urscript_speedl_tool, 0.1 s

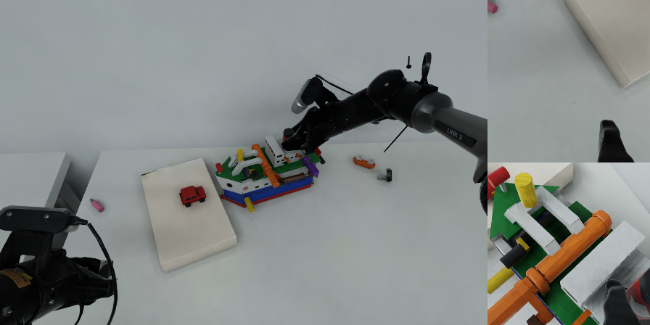R 91 443 484, -64 70 30, 43 0 90, 36. L -226 410 186, 7 79 60, 99 0 -12, 33. Camera 585, -2 73 68, 100 3 0

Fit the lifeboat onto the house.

speedl(in_tool([-0.009, -0.001, -0.085, -0.05, -0.05, 0.10]), a=5) # right
rq_move(162) # right
speedl(in_tool([0.000, 0.000, 0.000, 0.00, 0.00, 0.00]), a=5) # left
rq_move(168) # left
